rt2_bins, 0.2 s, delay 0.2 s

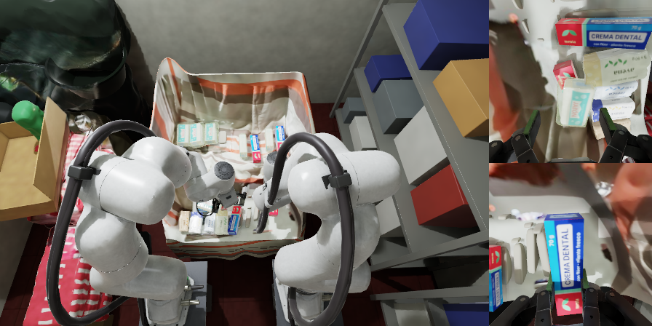R 316 -176 -8, -13 -5 -99, -7 -100 6, 36. L 337 75 2, 7 16 -98, -98 20 -4, 84. Camera -82 -38 1125, 47 -1 -88, -3 -100 0

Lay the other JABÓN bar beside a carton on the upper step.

0 155 152 154 131 128 130 254 128 128 128 128 128 129 21
